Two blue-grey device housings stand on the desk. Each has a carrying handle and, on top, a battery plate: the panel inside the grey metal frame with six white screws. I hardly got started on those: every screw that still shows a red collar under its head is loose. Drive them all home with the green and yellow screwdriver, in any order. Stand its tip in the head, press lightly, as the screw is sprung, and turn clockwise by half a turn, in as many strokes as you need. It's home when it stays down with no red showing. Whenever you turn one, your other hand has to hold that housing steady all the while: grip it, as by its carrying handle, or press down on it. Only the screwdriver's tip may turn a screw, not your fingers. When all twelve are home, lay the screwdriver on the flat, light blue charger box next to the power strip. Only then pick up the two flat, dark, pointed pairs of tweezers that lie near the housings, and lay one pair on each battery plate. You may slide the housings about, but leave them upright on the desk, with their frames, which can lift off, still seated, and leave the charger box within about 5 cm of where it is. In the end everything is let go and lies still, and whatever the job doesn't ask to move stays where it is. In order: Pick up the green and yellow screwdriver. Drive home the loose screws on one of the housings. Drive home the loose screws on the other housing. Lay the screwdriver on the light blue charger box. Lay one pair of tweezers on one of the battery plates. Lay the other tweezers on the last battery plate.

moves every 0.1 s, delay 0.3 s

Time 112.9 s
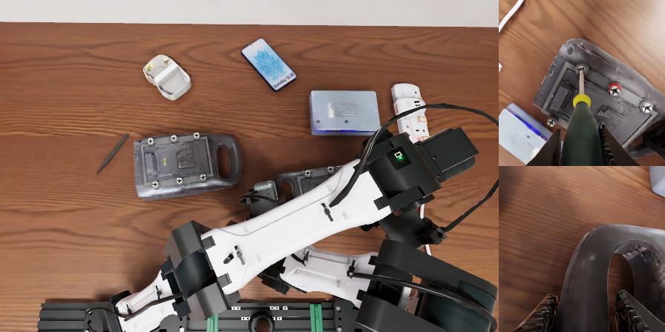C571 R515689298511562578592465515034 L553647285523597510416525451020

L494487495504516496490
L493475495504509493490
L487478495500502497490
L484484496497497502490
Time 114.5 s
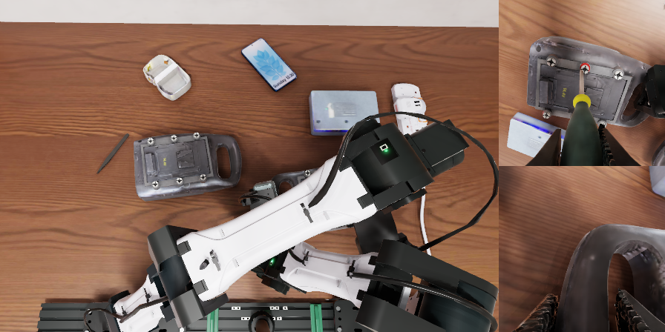C571 R515689298511562578592465515034 L544641283517598507409518462020

L503505502483416495490
L503505501482416495490
L503505501483416495490
L504505501483416495490
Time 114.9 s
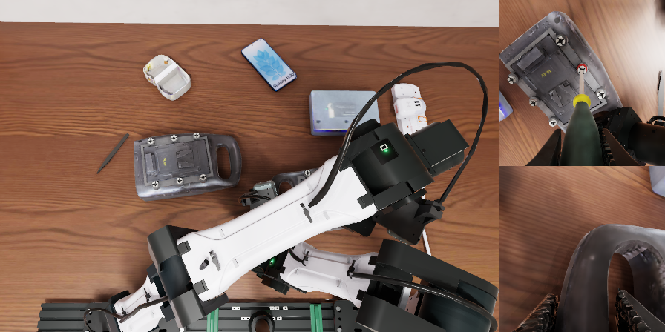C571 R515689298511562578592465515034 L544641282516598507462513408020

L503505502483416495490
L504505502483415495490
L503505502483415495490
L503505503483415496490
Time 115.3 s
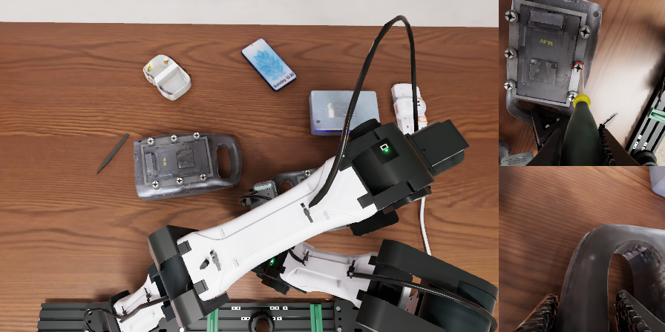C571 R515689298511562578592465515034 L544641282516599506541499409020

L503505503483416496490
L504506504484416496490
L503506504484415496490
L503506504484415496490
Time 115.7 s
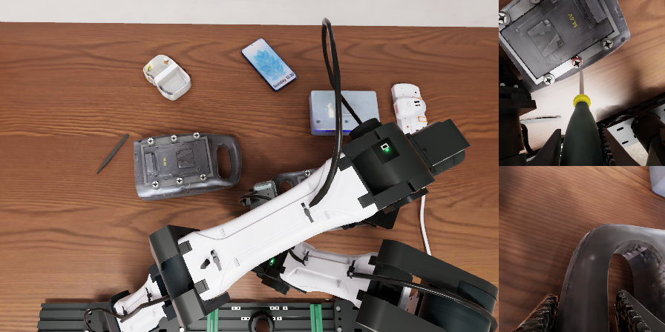C571 R515689298511562578592465515034 L545641282516599505594486469020

L503509505487433497490
L503511505490450498490
L502514505493466499490
L499513504495479500490
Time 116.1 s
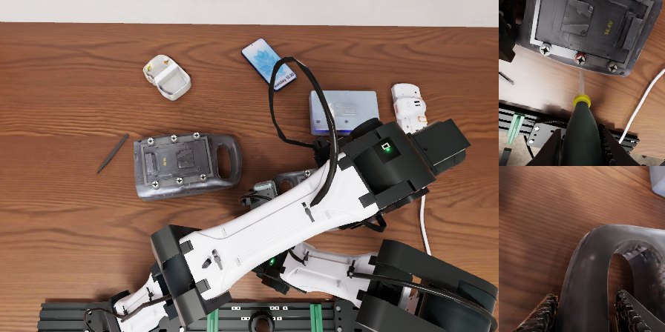C571 R515689298511562578592465515034 L545641283517599504586483548020

L498508503497488500490
L498501503499494500490
L499497503499497499490
L499497504
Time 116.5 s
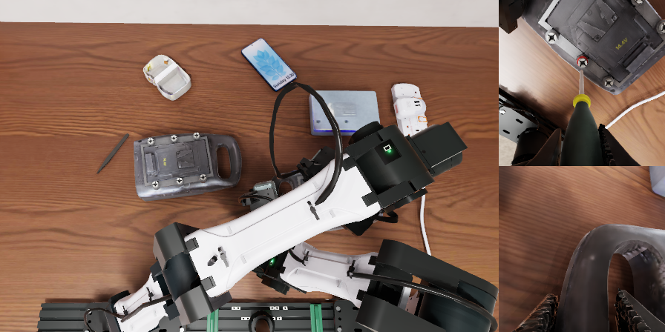C571 R515689298511562578592465515034 L546644283516599504565487575020

L499496504
L499497503
L500497502
L501497500
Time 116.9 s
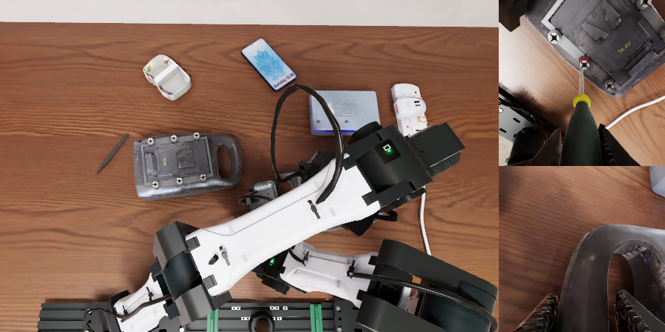C571 R515689298511562578592465515034 L546645283516599503563488577020

L501497500
L501498501
hold
hold
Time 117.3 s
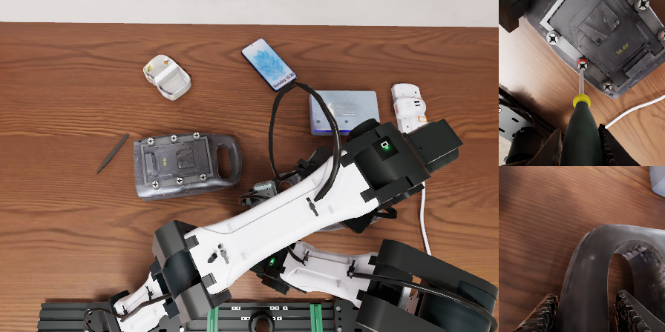C571 R515689298511562578592465515034 L546645284516599503562487577020

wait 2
L498501501
L496501502
L496501502
L496501500
L497501498
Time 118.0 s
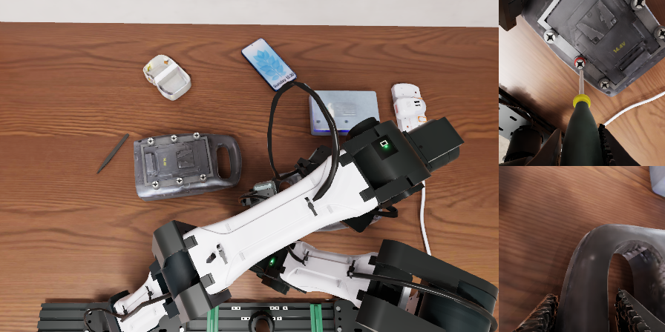C571 R515689298511562578592465515034 L546644284517598503562486577020

L497501498
L497501498
L497501498
L497501498
L497501498
L498500498
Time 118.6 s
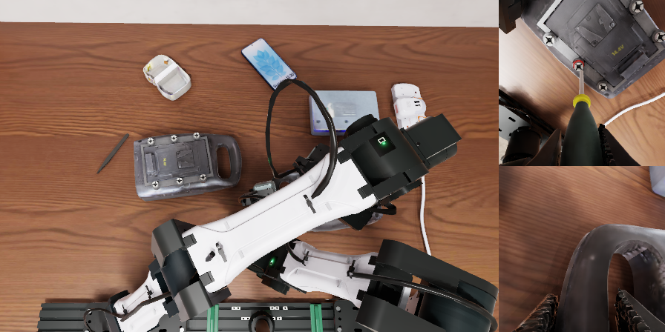C571 R515689298511562578592465515034 L546644285517598503561487578020

hold
hold
hold
hold
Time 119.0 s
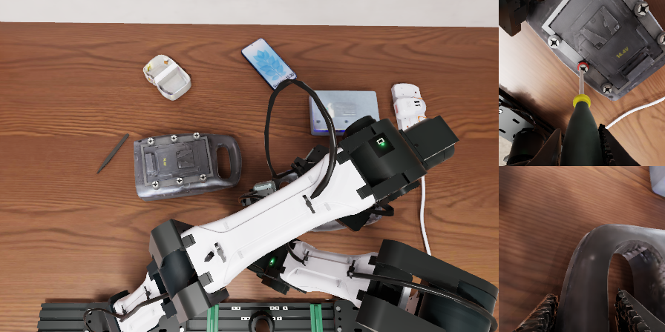C571 R515689298511562578592465515034 L545644285516599503562488578020

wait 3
L502500500
L503500500
L503500500
L503500500
L503500500
L503500501
L503500501
L502500501
L501502500
L501503500
L501503500
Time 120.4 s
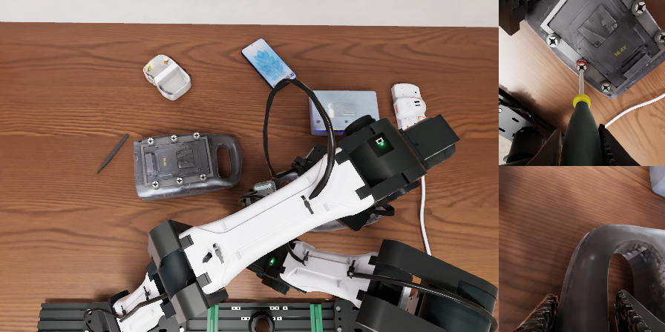C571 R515689298511562578592465515034 L545643285517598503562487577020

L501504501
L500505501
L500505500
L500503500
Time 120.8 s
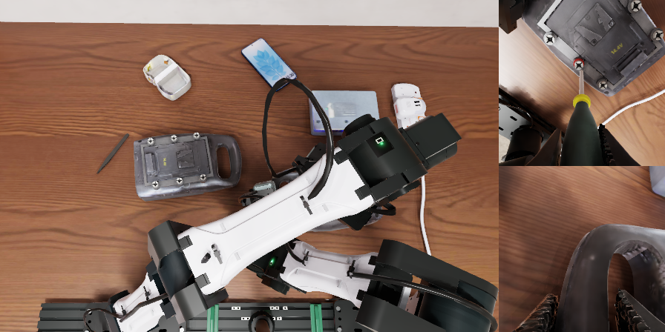C571 R515689298511562578592465515034 L545643285518598504562486577020

hold
hold
hold
L500503500
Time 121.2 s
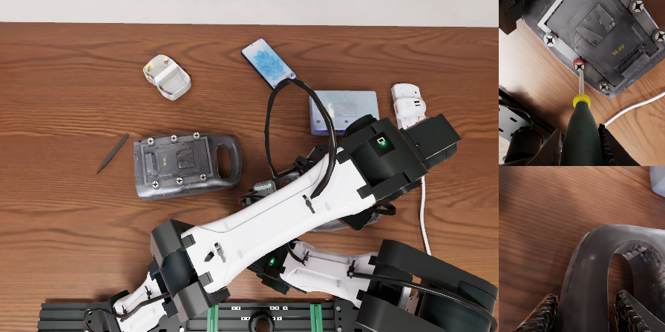C571 R515689298511562578592465515034 L545644285517598503562486577020

L501506500500499501490
L499508500
L499510500499499503490
L499512501499499503490
L500513501498499504490
L499512500498499504490
L500512500499500503490
L499513500499500503490
L497519500498499505490
